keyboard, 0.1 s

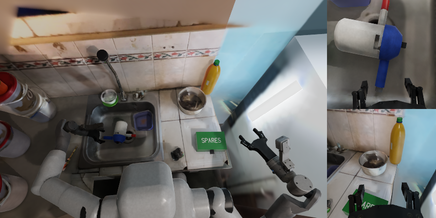R 380 757 245, -40 28 88, 91 -1 42, 72. L -441 1131 355, 49 87 6, 20 -5 -98, 72. Camera 1238, -2 89 45, 100 2 0

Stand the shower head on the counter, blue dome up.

L> d4 f6 w1 e2 j1
